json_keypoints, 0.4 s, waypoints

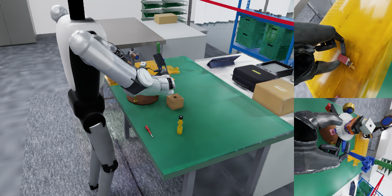R 431 -37 184, -44 84 -31, 89 46 1, 54, tips 81 125 75, 41 144 147, 26 99 68, 2 107 72, -20 113 68. L 416 362 15, -17 -45 -88, -98 -3 21, 20, tips 48 -126 84, 7 -126 144, -8 -97 68, -29 -99 69, -49 -97 67. Camera -161 -1176 768, 38 77 -51, 90 -44 0
{"right": {"points": [483.6, -138.3, 220.7, 398.5, -53.9, 183.3, 463.9, -20.0, 183.7], "thumb": [81.4, 124.8, 75.0], "index": [41.5, 143.9, 147.0], "middle": [25.9, 99.5, 68.3], "ring": [1.7, 106.8, 71.6], "little": [-20.5, 113.1, 67.7]}, "left": {"points": [436.4, 415.8, 120.5, 396.3, 361.2, 19.5, 435.5, 362.4, 11.2], "thumb": [48.0, -126.3, 84.1], "index": [6.7, -125.6, 144.3], "middle": [-8.4, -96.6, 67.7], "ring": [-29.4, -99.3, 69.4], "little": [-49.2, -97.3, 67.4]}}

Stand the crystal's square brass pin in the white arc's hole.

{"right": {"points": [483.5, -138.1, 220.8, 396.8, -54.6, 183.3, 465.6, -18.9, 183.8], "thumb": [81.0, 125.1, 74.8], "index": [41.4, 143.6, 147.0], "middle": [25.9, 99.4, 68.5], "ring": [1.6, 106.9, 71.4]}, "left": {"points": [430.0, 414.7, 121.2, 393.7, 360.9, 17.8, 438.4, 362.3, 11.3], "index": [6.7, -125.4, 144.1], "little": [-49.2, -97.4, 67.3]}}
